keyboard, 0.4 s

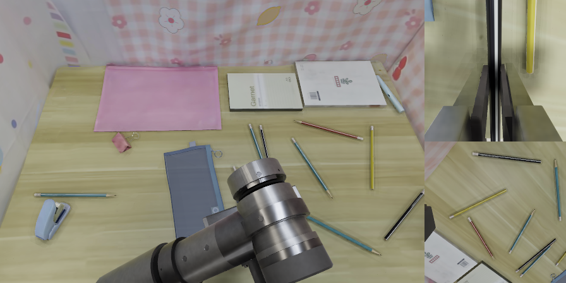R 463 264 183, 1 100 -2, -68 -1 -73, 80. L 95 533 90, 15 99 0, 94 -14 30, 6. Camera 586, 2 87 49, 100 -2 0

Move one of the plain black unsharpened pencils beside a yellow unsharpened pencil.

L> d1 f21 x6
